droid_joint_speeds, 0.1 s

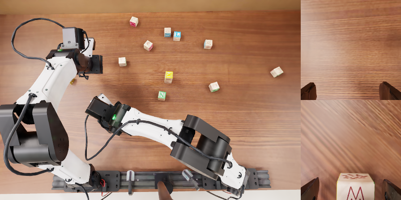R joints 64 126 88 -30 8 16, 242 187 22, 29 28 -91, 71 -70 1, 61. L joints 2 106 75 -35 0 2, 433 264 86, 41 -1 -91, -1 -100 0, 64. Camera 64 30 787, 30 1 -95, -1 -100 -1

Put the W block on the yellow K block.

[0.00, 0.00, 0.00, 0.00, 0.00, 0.00, 0.39, 0.00, 0.00, 0.00, 0.00, 0.00, 0.00, 0.32]
